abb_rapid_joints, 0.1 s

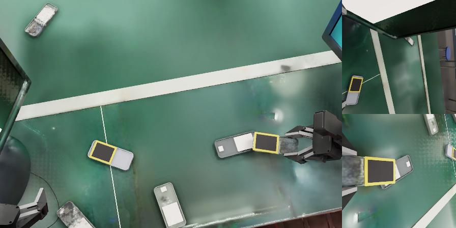R joints 3 -39 9 -83 2 4 64, 386 -289 58, 23 66 -71, 94 -34 -1, 47. L joints 22 9 25 -151 -12 69 -50, 363 332 272, 79 -22 -57, -28 -96 -1, 107. Camera 134 69 1131, 34 -7 -94, -19 -98 0
T_ROB_R: MoveAbsJ [3.1,-39.4,8.6,-83.0,1.5,4.1,64.1], vmax, fine, tool0;
T_ROB_R: g_MoveTo 47.1;
T_ROB_L: MoveAbsJ [22.2,9.5,25.1,-151.3,-12.1,69.3,-50.2], vmax, fine, tool0;
T_ROB_L: g_MoveTo 106.6;

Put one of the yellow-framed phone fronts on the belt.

T_ROB_R: MoveAbsJ [2.4,-36.2,7.5,-86.2,2.1,13.0,59.1], vmax, fine, tool0;
T_ROB_R: g_MoveTo 33.2;
